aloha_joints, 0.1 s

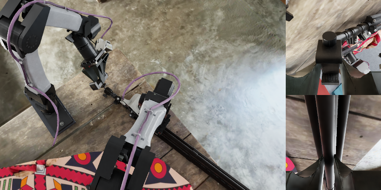R joints 29 105 62 -48 0 -76, 277 -107 44, -1 -1 -100, 97 25 -1, 14. L joints 23 107 50 -53 40 -8, 211 188 57, 2 -69 -72, 62 -56 55, 30. Camera 133 -187 893, 20 25 -95, 79 -62 0
[0.403, 1.865, 0.876, -0.923, 0.695, -0.147, 0.35, 0.507, 1.830, 1.089, -0.842, 0.005, -1.318, 0.17]

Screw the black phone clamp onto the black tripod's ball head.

[0.386, 1.871, 0.865, -0.896, 0.695, -0.171, 0.00, 0.507, 1.830, 1.089, -0.842, 0.005, -1.318, 0.00]
